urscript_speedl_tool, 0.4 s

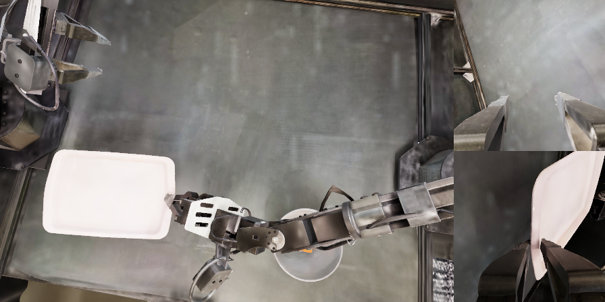R -97 580 55, -80 53 28, -54 -84 3, 7. L -216 489 287, 71 69 14, -43 58 -69, 46. Camera 698, 0 97 24, 100 0 0

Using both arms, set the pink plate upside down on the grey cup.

speedl(in_tool([-0.016, -0.017, -0.131, 0.05, -0.20, 0.14]), a=5) # right
rq_move(255) # right
speedl(in_tool([0.057, 0.019, 0.020, 0.10, 0.26, 0.35]), a=5) # left
rq_move(73) # left
